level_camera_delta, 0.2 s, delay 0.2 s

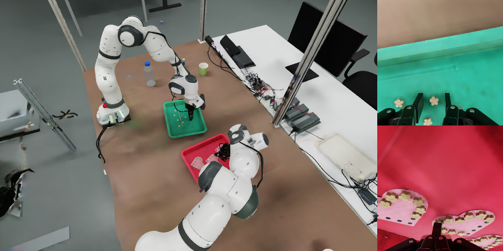R 174 1173 671, -62 76 18, -27 1 -96, 0. L 13 1181 981, 0 100 0, 6 0 -100, 33. Camera 1196, 0 79 61, 100 0 0

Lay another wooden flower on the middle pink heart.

R499504496499499500501 L500500500500500500467
